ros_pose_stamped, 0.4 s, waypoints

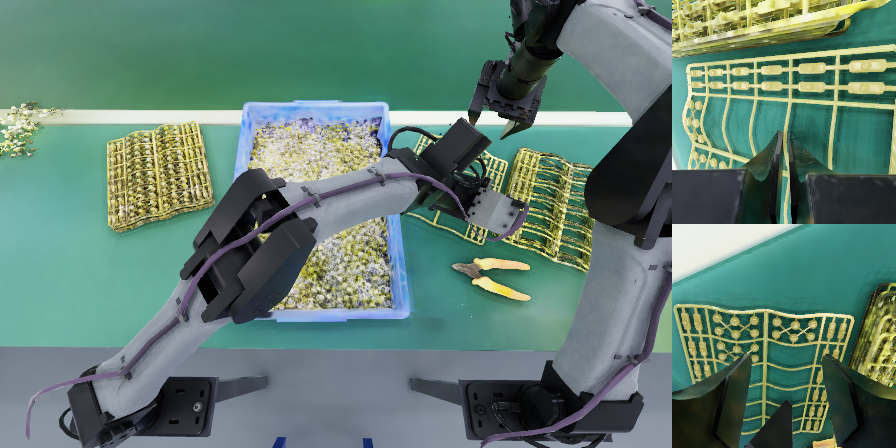R 499 -302 82, 29 -12 -95, -37 -93 0, 59. L 363 -251 20, 9 -75 -65, -75 38 -54, 4. Camera 56 0 553, 43 1 -90, 1 -100 -1
right_pose: {position: {x: 0.4989, y: -0.3025, z: 0.0822}, orientation: {x: 0.969, y: -0.186, z: 0.158, w: 0.032}}
right_gripper: {position: 0.0590}
left_pose: {position: {x: 0.3628, y: -0.2514, z: 0.0198}, orientation: {x: 0.395, y: -0.818, z: 0.395, w: 0.137}}
left_gripper: {position: 0.0041}

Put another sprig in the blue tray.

right_pose: {position: {x: 0.4925, y: -0.3108, z: 0.0062}, orientation: {x: 0.969, y: -0.224, z: 0.098, w: 0.022}}
right_gripper: {position: 0.0580}
left_pose: {position: {x: 0.3628, y: -0.2515, z: 0.0199}, orientation: {x: 0.395, y: -0.818, z: 0.396, w: 0.137}}
left_gripper: {position: 0.0000}
